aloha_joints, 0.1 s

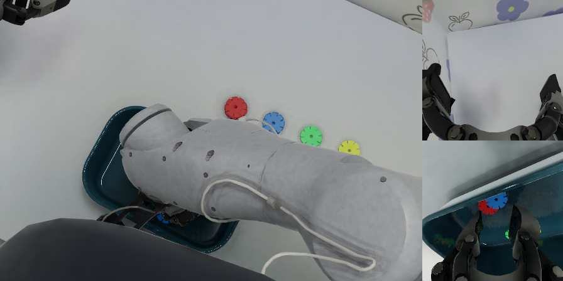R joints 9 -108 -48 -76 -32 -44 21, 247 83 45, -19 -1 -98, 50 86 -11, 37. L joints 82 -84 -117 -118 62 -34 -70, 460 349 243, 79 -20 -58, -26 -96 -3, 121. Camera 193 -10 1037, 17 7 -98, 37 -93 0
[1.434, -1.469, -2.036, -2.055, 1.078, -0.594, -1.221, 1.00, 0.161, -1.889, -0.836, -1.333, -0.558, -0.767, 0.372, 0.31]

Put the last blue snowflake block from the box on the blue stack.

[1.434, -1.469, -2.036, -2.055, 1.078, -0.594, -1.221, 1.00, 0.145, -1.874, -0.820, -1.332, -0.561, -0.772, 0.383, 0.31]
